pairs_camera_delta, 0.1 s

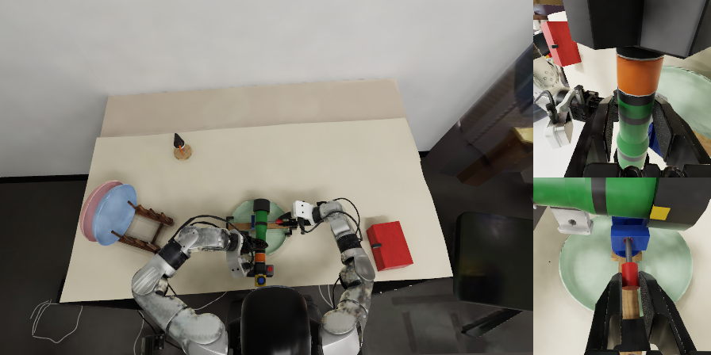R 48 137 995, -89 21 41, -2 -91 42, 14. L -19 197 911, 69 23 69, -72 32 61, 30. Camera 1023, 1 -43 -90

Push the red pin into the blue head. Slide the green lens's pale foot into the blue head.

R: position x=+0 y=+0 z=+0 grip=-14 | L: position x=+1 y=-3 z=+7 rotation rx=+1.3 ry=+1.3 rz=-1.1 grip=-30
